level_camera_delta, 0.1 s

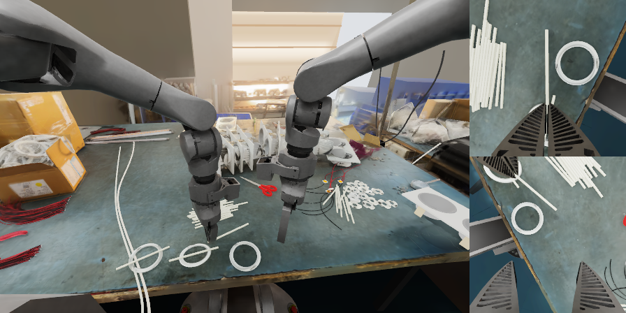R 149 455 392, 0 100 0, 36 0 93, 118. L -76 527 387, 0 100 -1, 49 -1 -87, 2. Base. Camera 587, 0 50 86, 100 0 0

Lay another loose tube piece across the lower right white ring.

R500500500500500500501 L517500481500499500498 B500500500
